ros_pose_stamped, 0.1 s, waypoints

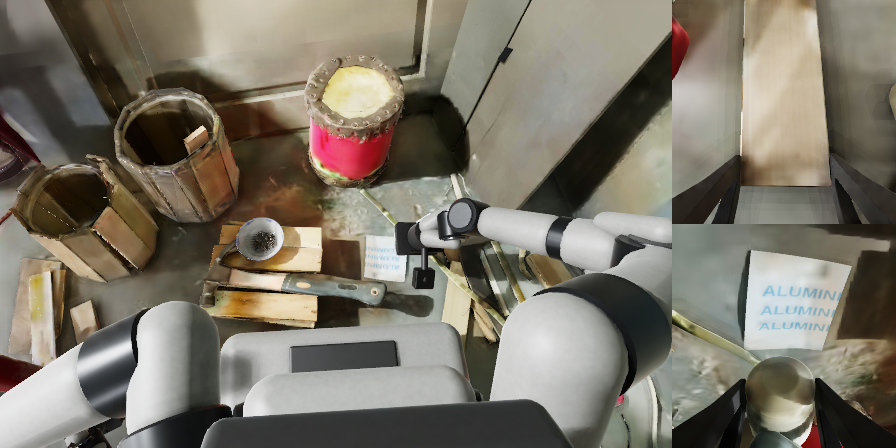R 383 -169 129, 22 15 -96, 1 99 15, 42. L 106 534 19, 58 24 -78, 39 -92 1, 56. Camera 14 21 990, 45 -3 -89, -7 -100 0
right_pose: {position: {x: 0.3833, y: -0.1688, z: 0.1292}, orientation: {x: 0.012, y: 0.991, z: 0.077, w: 0.110}}
right_gripper: {position: 0.0419}
left_pose: {position: {x: 0.1056, y: 0.5337, z: 0.0190}, orientation: {x: -0.925, y: -0.188, z: -0.325, w: 0.063}}
left_gripper: {position: 0.0557}

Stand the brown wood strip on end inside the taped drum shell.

right_pose: {position: {x: 0.4030, y: -0.0703, z: 0.1417}, orientation: {x: -0.154, y: 0.975, z: 0.096, w: 0.130}}
right_gripper: {position: 0.0000}
left_pose: {position: {x: 0.1037, y: 0.5348, z: 0.0210}, orientation: {x: -0.927, y: -0.184, z: -0.321, w: 0.063}}
left_gripper: {position: 0.0152}
